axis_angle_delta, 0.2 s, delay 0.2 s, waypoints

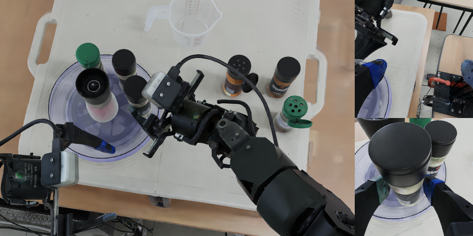R 329 68 108, 34 83 -44, 92 -38 0, 37. L 171 75 166, 19 -89 -42, -98 -21 0, 93. Camera 58 -42 911, 29 5 -96, 16 -99 0

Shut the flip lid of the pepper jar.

right position: -0.1 0.2 -2.0; rotation: -0.10 0.42 0.90 1.2; gripper: 0.0
left position: 0.0 0.0 0.0; rotation: 0.68 0.42 0.60 0.4; gripper: 9.3
